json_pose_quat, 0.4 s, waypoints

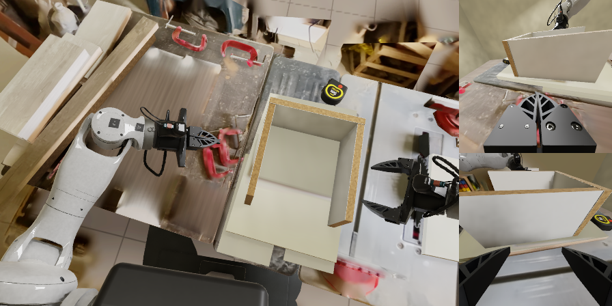R 329 -350 80, 23 80 -56, 96 -27 1, 89. L 387 53 77, 20 -89 -41, -98 -17 -11, 0. Camera 107 -28 801, 33 5 -94, 15 -99 0
{"right": {"position": [0.329, -0.350, 0.080], "rotation": [0.283, -0.701, -0.535, -0.377], "gripper": 0.089}, "left": {"position": [0.387, 0.053, 0.077], "rotation": [0.314, 0.623, -0.563, 0.444], "gripper": 0.000}}

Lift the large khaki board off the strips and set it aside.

{"right": {"position": [0.332, -0.347, 0.068], "rotation": [0.294, -0.686, -0.556, -0.366]}, "left": {"position": [0.396, 0.030, 0.067], "rotation": [0.323, 0.606, -0.584, 0.433]}}
